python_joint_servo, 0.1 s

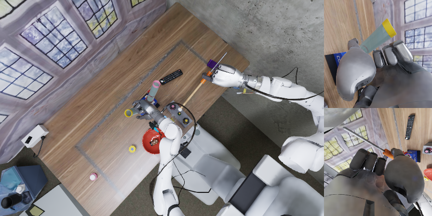R joints -106 -54 61 -149 -44 16 28, 430 -281 369, 61 -19 -77, -77 -37 -52, 15, tips -43 -149 233, -43 -174 233, -17 -140 135, 2 -140 134, 18 -144 125. L joints 29 22 50 -110 117 -17 -63, 607 75 175, 51 74 -44, 86 -47 20, 64, tips -68 128 230, -67 203 229, -28 144 137, -6 147 132, 11 152 128. Camera 395 82 1123, 11 -13 -98, -74 -68 0
right.servo_j([-1.848, -0.937, 1.057, -2.609, -0.762, 0.283, 0.486])
right.gripper.move(0.015)
right.move_thumb(-0.043, -0.149, 0.233)
right.move_index(-0.043, -0.174, 0.233)
right.move_middle(-0.017, -0.140, 0.135)
right.move_ring(0.002, -0.140, 0.134)
right.move_little(0.018, -0.144, 0.125)
left.servo_j([0.500, 0.380, 0.870, -1.923, 2.034, -0.299, -1.091])
left.gripper.move(0.064)
left.move_thumb(-0.068, 0.128, 0.230)
left.move_index(-0.067, 0.203, 0.229)
left.move_middle(-0.028, 0.144, 0.137)
left.move_ring(-0.006, 0.147, 0.132)
left.move_little(0.011, 0.152, 0.128)

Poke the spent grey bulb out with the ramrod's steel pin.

right.servo_j([-1.825, -0.945, 1.028, -2.533, -0.647, 0.247, 0.469])
right.gripper.move(0.000)
right.move_index(-0.042, -0.173, 0.233)
left.servo_j([0.507, 0.368, 0.856, -1.927, 2.050, -0.319, -1.091])
left.gripper.move(0.068)
left.move_thumb(-0.069, 0.127, 0.230)
left.move_index(-0.067, 0.204, 0.229)
